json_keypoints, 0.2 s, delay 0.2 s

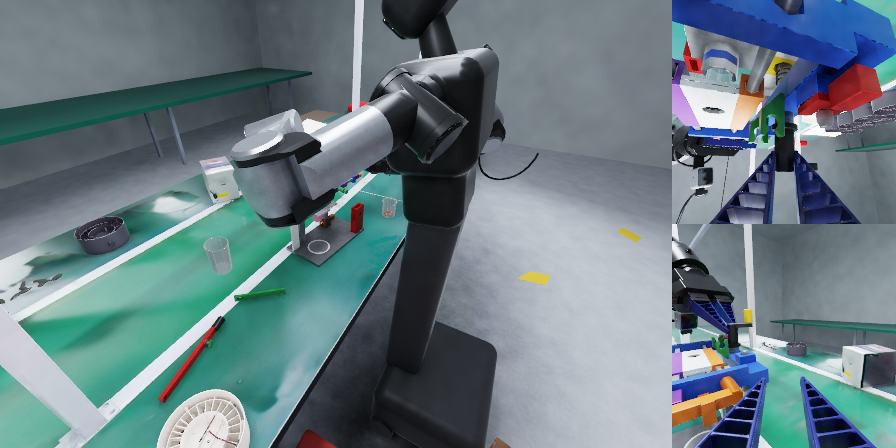R 306 -129 229, 66 72 22, 74 -67 2, 34. L 337 54 260, 19 -70 -69, 96 27 0, 18. Camera -163 769 644, 41 -72 -56, -87 -50 0
{"right": {"points": [227.3, -215.7, 202.4, 286.1, -110.9, 228.4, 325.8, -147.1, 229.3]}, "left": {"points": [313.9, 137.8, 342.3, 355.7, 59.1, 259.7, 318.6, 48.7, 259.8]}}

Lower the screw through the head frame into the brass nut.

{"right": {"points": [227.3, -215.7, 202.6, 286.4, -111.2, 228.5, 325.5, -146.9, 229.4]}, "left": {"points": [313.5, 138.0, 339.1, 346.5, 56.8, 256.5, 327.3, 51.4, 256.5]}}
